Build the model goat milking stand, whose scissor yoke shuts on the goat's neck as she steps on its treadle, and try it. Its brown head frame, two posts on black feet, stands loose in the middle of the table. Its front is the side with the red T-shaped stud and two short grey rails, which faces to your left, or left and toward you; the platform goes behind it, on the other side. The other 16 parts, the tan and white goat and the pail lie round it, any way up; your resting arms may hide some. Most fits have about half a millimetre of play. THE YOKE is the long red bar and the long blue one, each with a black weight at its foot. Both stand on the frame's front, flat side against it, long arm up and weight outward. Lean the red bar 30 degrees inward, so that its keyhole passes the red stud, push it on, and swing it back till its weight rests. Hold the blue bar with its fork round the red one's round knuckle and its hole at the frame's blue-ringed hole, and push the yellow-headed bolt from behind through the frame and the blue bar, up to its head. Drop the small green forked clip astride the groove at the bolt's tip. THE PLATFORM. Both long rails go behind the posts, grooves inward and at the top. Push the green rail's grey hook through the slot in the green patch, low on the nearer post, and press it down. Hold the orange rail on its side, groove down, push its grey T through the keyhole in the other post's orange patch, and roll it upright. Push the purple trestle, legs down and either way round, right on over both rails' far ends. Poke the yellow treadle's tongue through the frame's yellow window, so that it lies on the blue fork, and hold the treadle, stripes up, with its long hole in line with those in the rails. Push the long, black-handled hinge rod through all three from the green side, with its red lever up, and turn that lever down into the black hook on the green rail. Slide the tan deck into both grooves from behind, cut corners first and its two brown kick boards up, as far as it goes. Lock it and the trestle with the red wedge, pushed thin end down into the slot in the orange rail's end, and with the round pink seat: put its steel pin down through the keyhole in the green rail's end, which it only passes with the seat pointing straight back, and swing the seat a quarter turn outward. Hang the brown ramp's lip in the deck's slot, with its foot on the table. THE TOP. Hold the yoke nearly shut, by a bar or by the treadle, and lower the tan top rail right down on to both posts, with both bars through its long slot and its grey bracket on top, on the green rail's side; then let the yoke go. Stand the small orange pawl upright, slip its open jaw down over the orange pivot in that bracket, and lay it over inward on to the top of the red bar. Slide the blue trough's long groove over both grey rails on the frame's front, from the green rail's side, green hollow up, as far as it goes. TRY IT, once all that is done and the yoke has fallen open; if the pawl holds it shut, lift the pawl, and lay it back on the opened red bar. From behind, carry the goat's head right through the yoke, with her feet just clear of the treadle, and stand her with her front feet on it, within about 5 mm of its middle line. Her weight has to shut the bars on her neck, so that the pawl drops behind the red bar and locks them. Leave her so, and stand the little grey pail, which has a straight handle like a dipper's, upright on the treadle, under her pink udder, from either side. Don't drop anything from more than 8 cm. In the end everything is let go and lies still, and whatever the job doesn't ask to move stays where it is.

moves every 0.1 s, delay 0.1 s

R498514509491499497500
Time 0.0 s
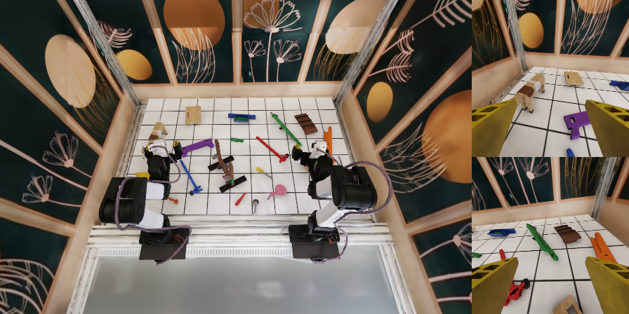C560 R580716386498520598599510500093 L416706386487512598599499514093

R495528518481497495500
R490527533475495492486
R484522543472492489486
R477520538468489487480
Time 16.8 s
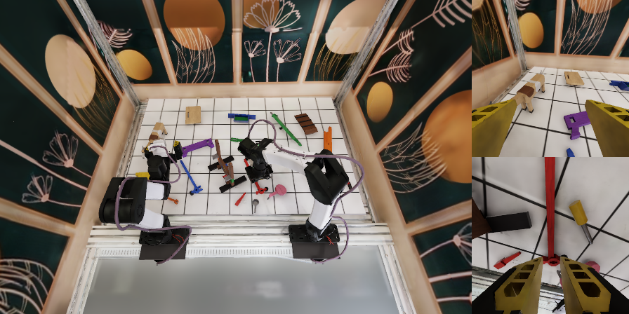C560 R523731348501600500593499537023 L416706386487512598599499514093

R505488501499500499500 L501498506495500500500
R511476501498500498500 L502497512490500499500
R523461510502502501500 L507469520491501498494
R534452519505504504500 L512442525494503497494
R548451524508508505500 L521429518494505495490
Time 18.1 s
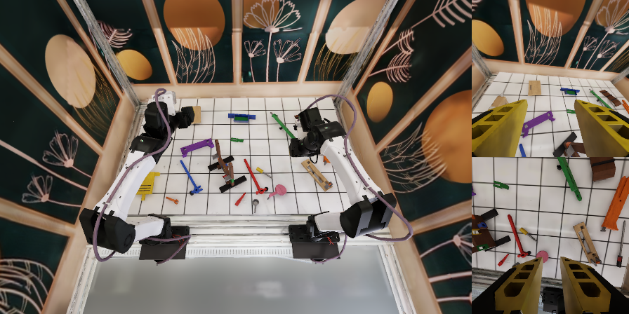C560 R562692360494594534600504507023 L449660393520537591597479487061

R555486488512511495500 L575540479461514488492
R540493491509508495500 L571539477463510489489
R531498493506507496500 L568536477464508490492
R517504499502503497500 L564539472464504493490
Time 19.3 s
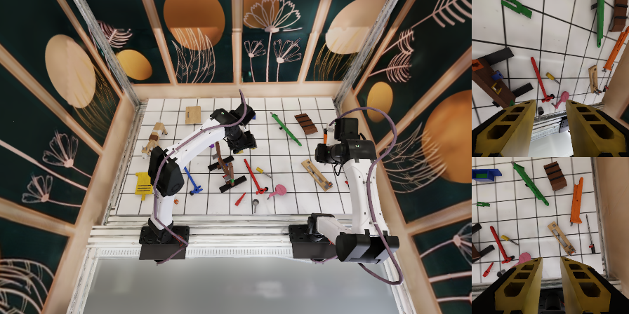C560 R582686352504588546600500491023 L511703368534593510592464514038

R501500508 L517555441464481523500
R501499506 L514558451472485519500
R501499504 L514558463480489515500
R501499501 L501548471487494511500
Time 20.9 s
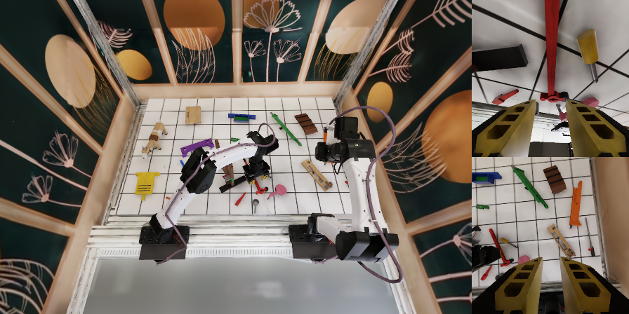C560 R582686354505588548600499491023 L520733347511597478593498537038

L498499499
hold
hold
hold
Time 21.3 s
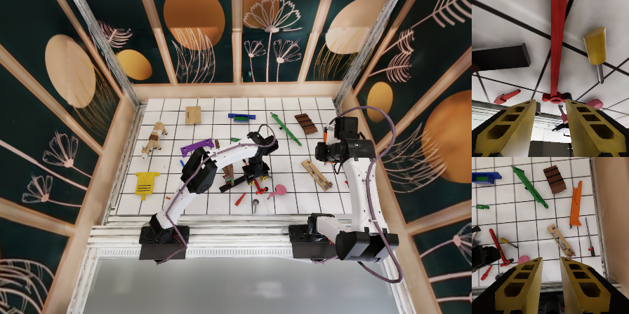C560 R582686354505588548600499491023 L519734346509597477593500537038

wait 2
L500498501
L500498501
L500498501
L501498501
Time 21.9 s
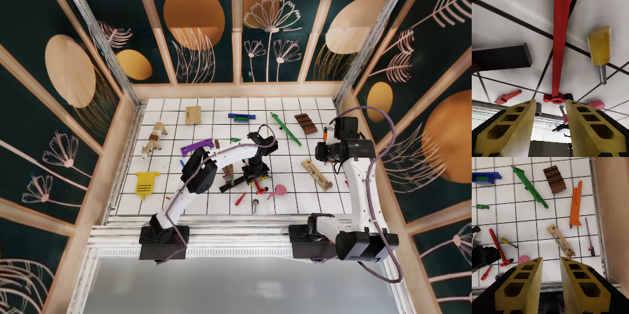C560 R582686354505588548600499491023 L519734346509597477593501537038

L501497502
L502497502
L502497502
L509501503503500497500
L517504505505500494500
L516509503505500495500
L513513500504500496500
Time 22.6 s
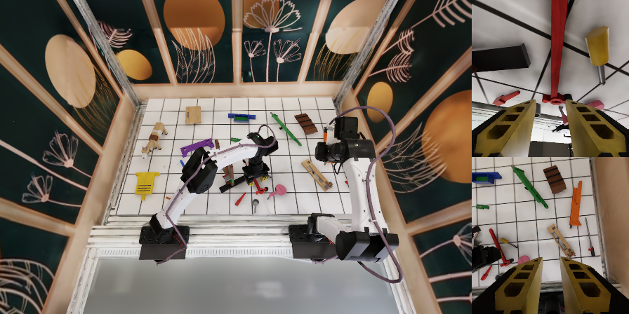C560 R582686354505588548600499491023 L520735346510597478593499537038

L509512499502500498500
L508510500502500498500
L508509502503499498500
L507511500
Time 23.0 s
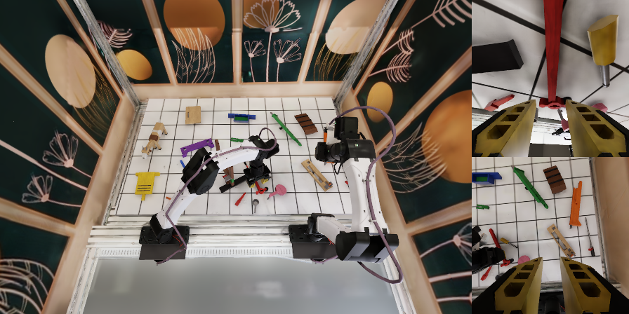C560 R582686354505588548600499491023 L521738345511597478593498537038

L506511499
L505508500502500499500
L506505502
L506504503
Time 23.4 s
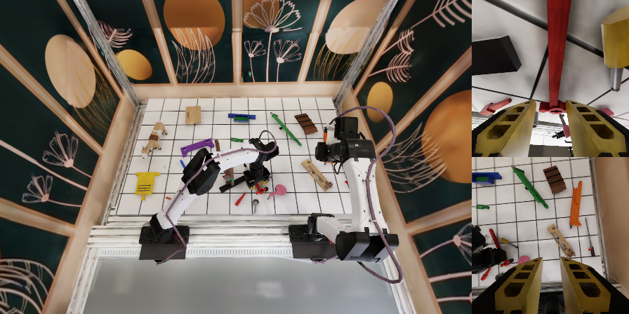C560 R582686354505588548600499491023 L521740344510597478593499537038

L506503503
L506503503
L505503503
L505503503
L505503502
L503503502
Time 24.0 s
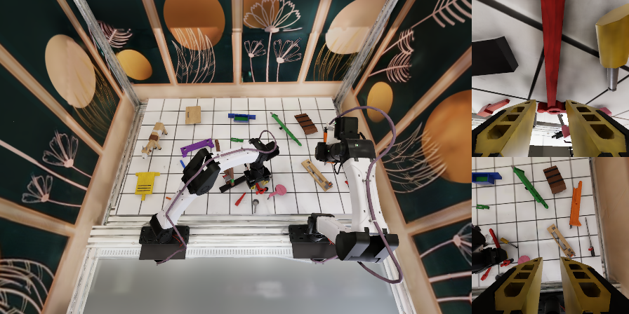C560 R582686354505588548600499491023 L521740344511597479593498537038

L501503501
L500503501
L499503501
L499503500
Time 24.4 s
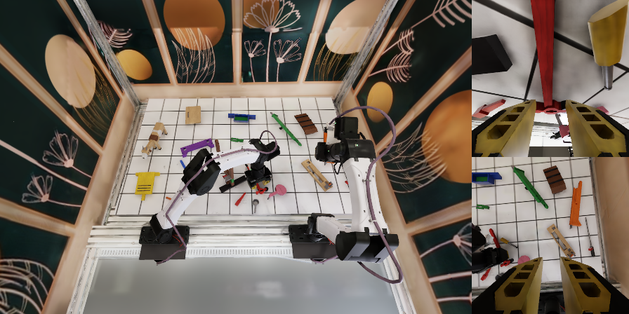C560 R582686354505588548600499491023 L523740345513597480593496537038

L498503500
L498503500
L498502500
L498502500
L499502500
L499502500
L499502500
L497495500
L496489501
L495491501
L495493500498500502500
L496493501499501501500
L497493501
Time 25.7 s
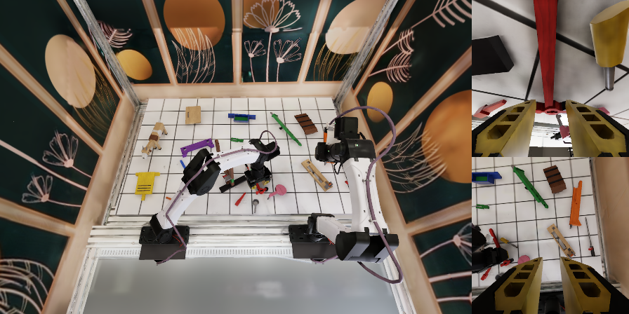C560 R582686354505588548600499491023 L522740344512597479593497537038

L499495502
L500497501
L501498501
L501500501
L500500501
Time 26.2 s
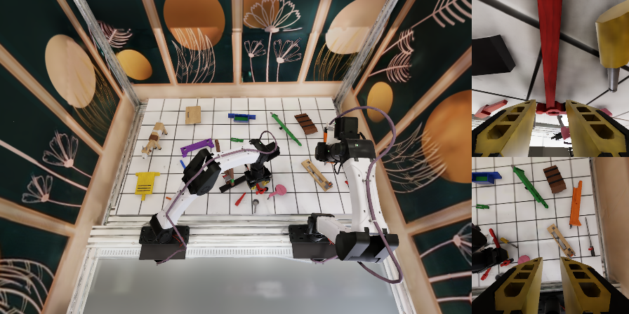C560 R582686354505588548600499491023 L522741344511597479593498537038

L501500501
L500501501
L500501500
hold
hold
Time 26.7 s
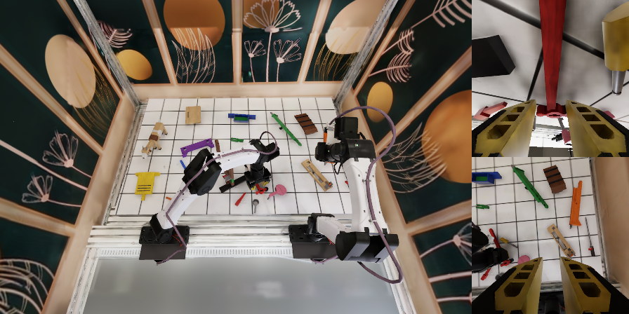C560 R582686354505588548600499491023 L521742344510597479593498537038

L501499501
L501499501
hold
L501498501
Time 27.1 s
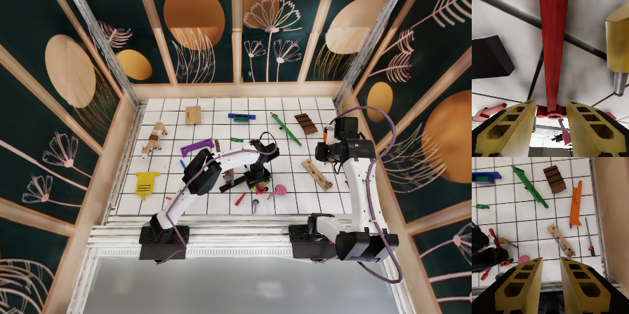C560 R582686354505588548600499491023 L521742344510597479593498537038

L500498501
L500498501
L500498501
L500498501
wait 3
L501498500500500500462
L501498500500500500462
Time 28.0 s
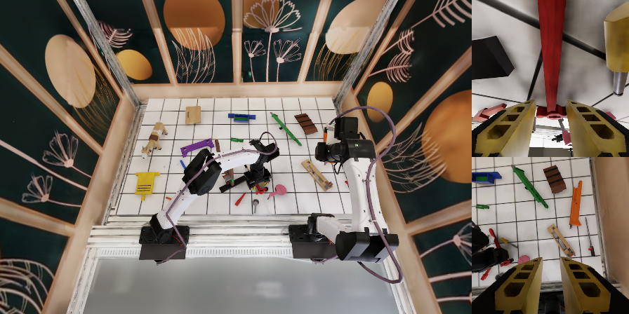C560 R582686354505588548600499491023 L521742344510597479593498536038

L501499500500500500486
L500498500500499500489
L500498500500499500489
L500498500500499500489
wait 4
L497493498499500501490
L494486496498500503490
L497477498499500501490
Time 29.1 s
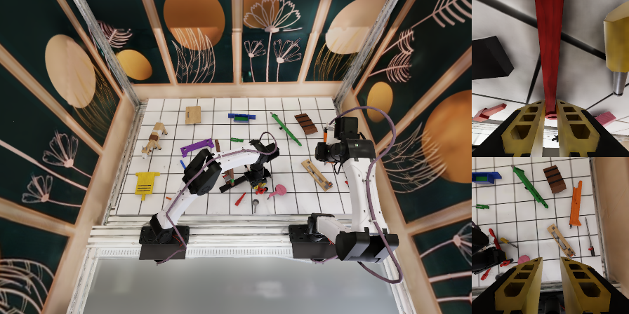C560 R582686354505588548600499491023 L521742344510597478593498536012

L502468501501500499490
L503473502
L501480500
L498486499
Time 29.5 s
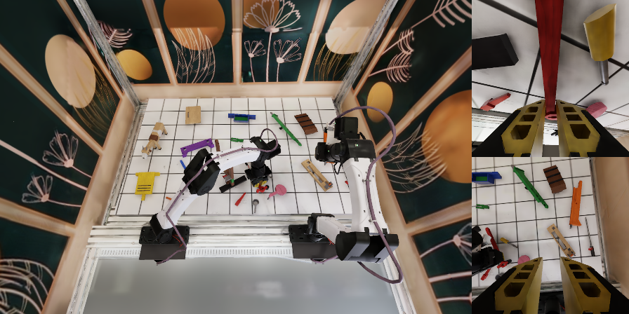C560 R582686354505588548600499491023 L522737345510597479593498536012

L498488498
L499488499
L499488500
L500489501
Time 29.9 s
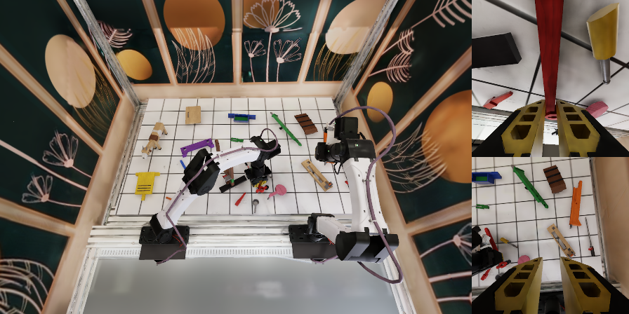C560 R582686354505588548600499491023 L521737344509597478593499536012

L501489501
L502491500
L501495500
hold
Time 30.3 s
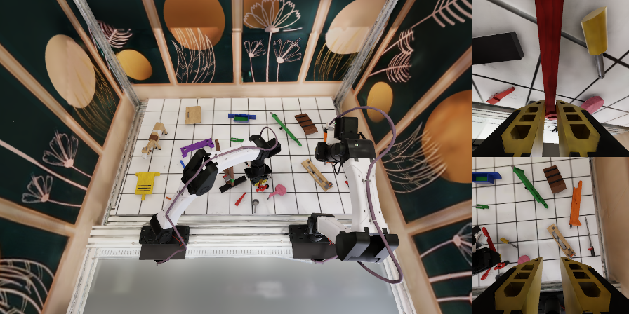C560 R582686354505588548600499491023 L522734344511597479593498536012

L500502500
L500503500
L500502500
L500502500
L500502500
L500502500
L500502500
L500502500
L500502500
R486503510502488502500 L497486498498501501490
R472506520503476504500 L495471495496502502490
R455515529504463506500 L502448509502504491490
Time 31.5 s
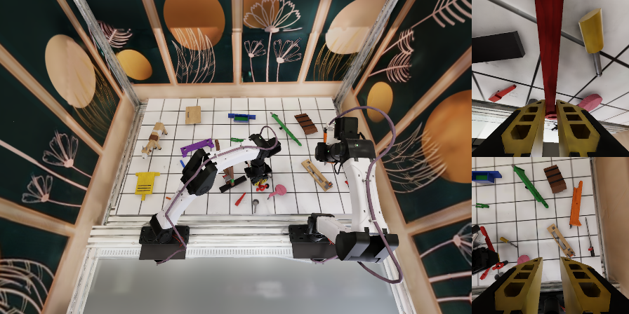C560 R582686354504588548600499494023 L522731344511597479593497536012

R441521538505454508500 L507437521506507480490
R432526538506449510492 L502430535513510469490
R429525536508448512492 L500420548519511461490
R427523529511448514491 L493416550525513459490
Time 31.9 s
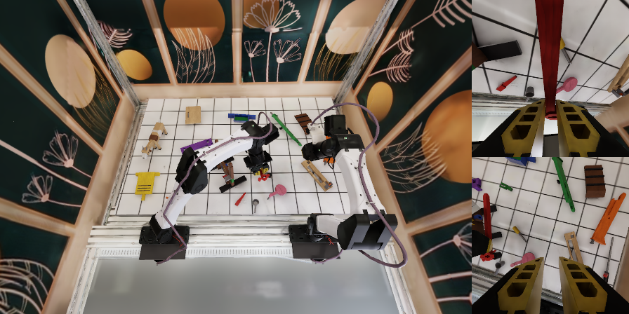C560 R571694361484589543596504527019 L523717349523596483593484534012

R425521524513448516495 L491420547528514460490
R424521517515449518495 L486426539532516464490
R424520513517450520500 L483428535535518466490
R424520505518452522500 L476425529540519468490
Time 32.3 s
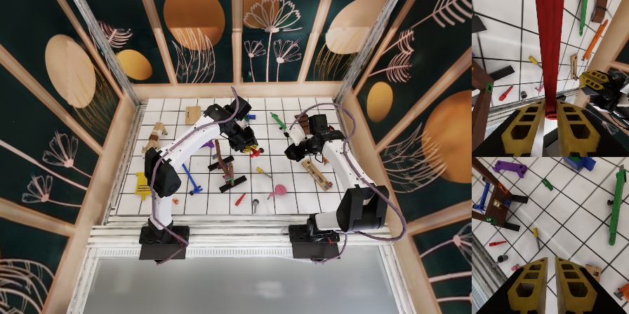C560 R550706368453583530569513572007 L514689366557582504580443519012

R424519500519452524500 L471420526546520468490
R424517492520454527500 L462424516551522471490
R425516487521455529500 L457428510556523473490
R427518477519458530500 L452451502559523479490
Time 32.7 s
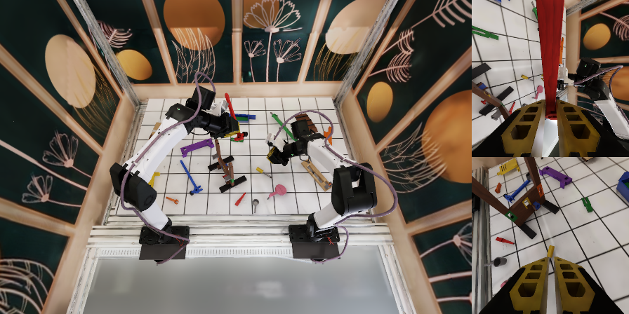C560 R529716368429570513530512595005 L498669372577560521563423488012

R429518471517460531500 L449469498562523484490
R435518467513466528500 L455503499558520490490
R441517467511472525500 L462525502554517494490
R455512471506481518500 L474545502545514496490
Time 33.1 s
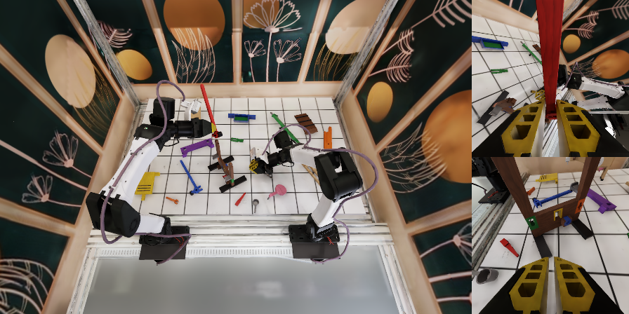C560 R511725361416554494496505600005 L480665372586539532550427453012

R466509476501488512500 L480552502538511497490
R479503484499493508500 L487552497534509498490
R488502487497494506500 L490550494532508498490
R493501490496495505500 L495552488528506498490
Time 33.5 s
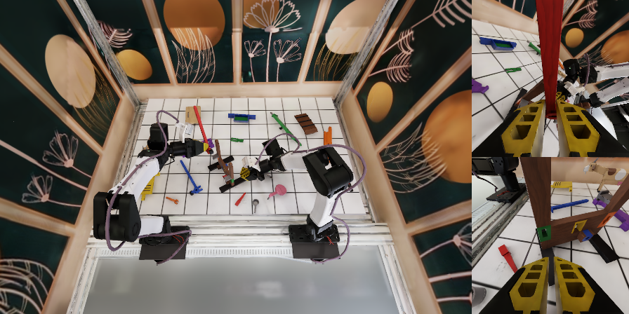C560 R501729354413547486483498599005 L469692370589530535546438436012

R494502489495495504500 L498555485525504499490
R494502489495495504500 L504553481521503499490
R494502490495495504500 L509546480520501499490
R494502490496495504500 L516529487520501498490
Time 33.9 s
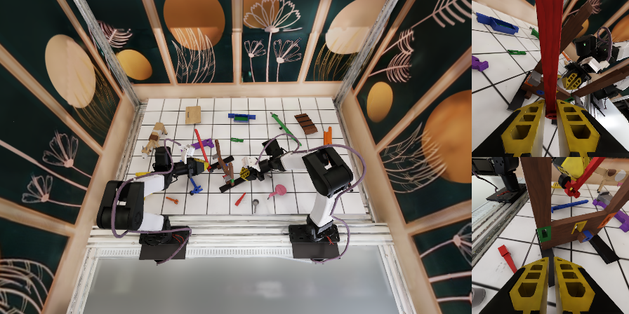C560 R501729354413547486483498598005 L468716362589528536546442433012

R494501490496495504500 L523515493520500497490
R494500491497496504500 L523504498517502497490
R495497494498497504500 L521501498513503497490
R497498497499498503500 L512494500511502497490
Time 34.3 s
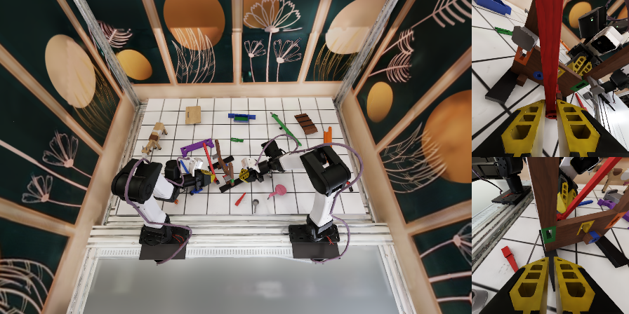C560 R500730352412544482480500598005 L474729356590528534544444430012

L506492500509501498490
L502490501509500498490
L502492500508501498490
L502492499508501498490
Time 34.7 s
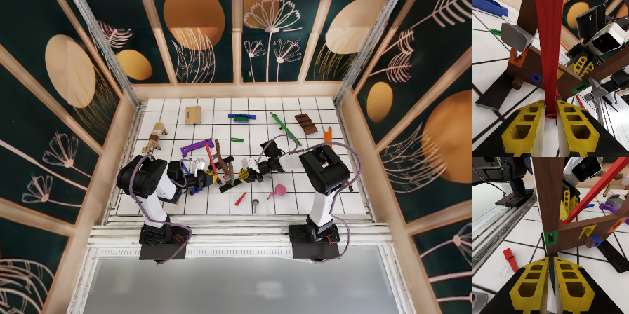C560 R499730351411542480478501598005 L476729356590526534543445428012

L502493498507501498490
L502494497506501499490
L501495498505501499490
L501495501505501499490
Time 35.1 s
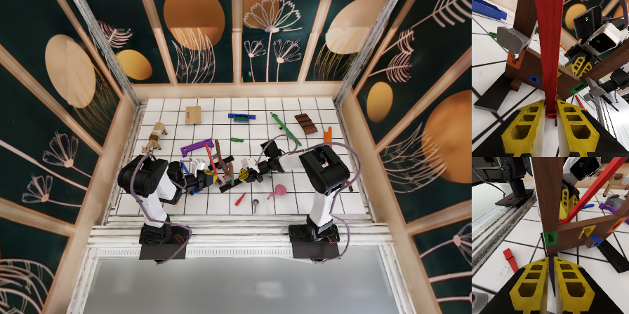C560 R499730351411542480478501598005 L476729356591525535542447427012

L500496502504500499490
L500497501
L500498500
hold
